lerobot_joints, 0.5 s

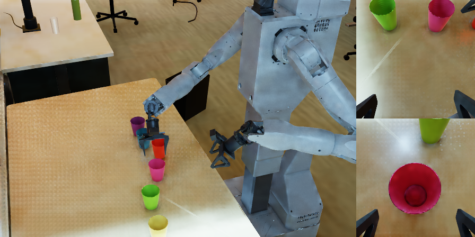R joints -36 -21 51 81 -6 -35 51, 614 94 114, 12 69 -71, 98 -17 -1, 89. L joints -30 44 10 -134 47 54 -5, 415 298 194, 65 -24 -72, -34 -94 1, 89. Torso joints -277. Base. Head 0 55. Camera 951 1522 1306, -25 -79 -56, -95 30 0
{"right_j1.pos": -36.2, "right_j2.pos": -20.7, "right_j3.pos": 50.6, "right_j4.pos": 80.5, "right_j5.pos": -6.0, "right_j6.pos": -35.2, "right_j7.pos": 50.5, "right_grip.pos": 99, "left_j1.pos": -30.4, "left_j2.pos": 43.8, "left_j3.pos": 9.9, "left_j4.pos": -133.7, "left_j5.pos": 46.8, "left_j6.pos": 54.3, "left_j7.pos": -5.3, "left_grip.pos": 99, "t1.pos": -277.0, "forward.pos": 0.0, "left.pos": 0.0, "turn_left.pos": 0.0, "pan.pos": 0.0, "tilt.pos": 55.4}

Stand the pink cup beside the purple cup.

{"right_j1.pos": -35.8, "right_j2.pos": -15.7, "right_j3.pos": 52.6, "right_j4.pos": 73.2, "right_j5.pos": -4.8, "right_j6.pos": -31.6, "right_j7.pos": 48.0, "right_grip.pos": 100, "left_j1.pos": -30.4, "left_j2.pos": 43.8, "left_j3.pos": 9.9, "left_j4.pos": -133.7, "left_j5.pos": 46.8, "left_j6.pos": 54.3, "left_j7.pos": -5.3, "left_grip.pos": 99, "t1.pos": -277.0, "forward.pos": 0.0, "left.pos": 0.0, "turn_left.pos": 0.0, "pan.pos": 0.0, "tilt.pos": 55.4}
